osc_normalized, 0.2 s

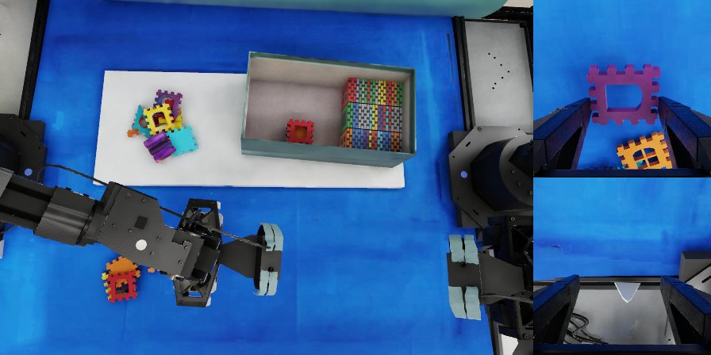R -162 -345 125, 0 -2 -100, 100 -1 0, 58. L -136 79 43, 0 -2 -100, -100 7 0, 46. Camera -130 10 655, 20 -5 -98, 1 -100 6

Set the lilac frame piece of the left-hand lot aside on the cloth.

[0.000, 0.000, 0.000, 0.000, 0.000, 0.000, -0.89, 0.009, -0.028, -0.100, 0.004, 0.001, 0.032, -0.28]
